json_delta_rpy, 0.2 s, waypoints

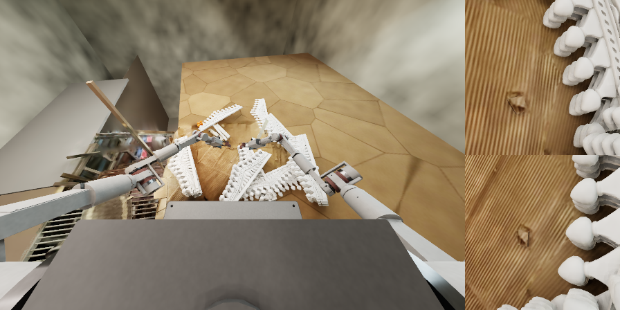R 754 -94 160, 38 49 -79, 17 -87 -46, 77. L 769 54 159, 35 -51 -79, -24 -86 45, 78. Base. Camera 114 -1 955, 59 0 -81, 0 -100 0

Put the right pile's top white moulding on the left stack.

{"right": {"position": {"x": -18.4, "y": -2.4, "z": 0.5}, "rotation": {"roll": 1.0, "pitch": 2.6, "yaw": -3.7}, "grip": 0.97}, "left": {"position": {"x": -11.1, "y": -9.3, "z": 1.6}, "rotation": {"roll": 0.0, "pitch": -0.2, "yaw": -3.5}}, "base": {"forward": 0.1, "left": 0.0, "turn_left": 0.1}}
